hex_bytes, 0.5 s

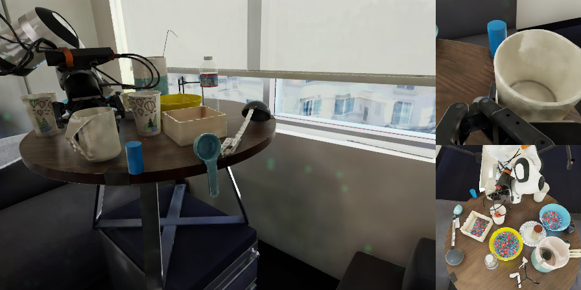R -265 174 534, 46 54 -71, -84 1 -54, 79. Camera 234, -1 36 93, 100 3 0

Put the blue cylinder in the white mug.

80C8057A0800800800000
